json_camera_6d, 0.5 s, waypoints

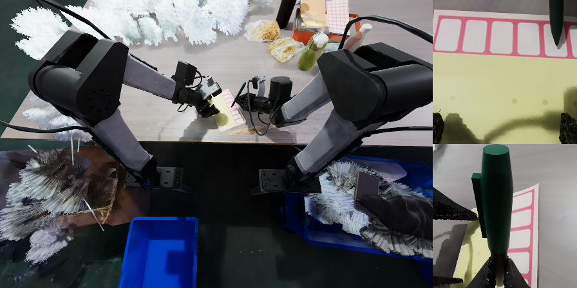R 92 -190 622, -71 -35 61, 68 -14 72, 9. L -14 -176 652, 64 1 76, 40 84 -35, 84. Camera 555, -3 -37 -93
{"right": {"position": [0.092, -0.190, 0.622], "rotation": [0.167, -0.924, -0.344, 0.682, -0.144, 0.717], "gripper": 0.009}, "left": {"position": [-0.014, -0.176, 0.652], "rotation": [0.650, -0.536, -0.539, 0.404, 0.844, -0.352], "gripper": 0.084}}

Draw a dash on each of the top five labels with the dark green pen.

{"right": {"position": [0.091, -0.186, 0.627], "rotation": [0.165, -0.931, -0.327, 0.684, -0.131, 0.718], "gripper": 0.000}, "left": {"position": [-0.022, -0.151, 0.666], "rotation": [0.673, -0.567, -0.474, 0.409, 0.820, -0.400], "gripper": 0.084}}
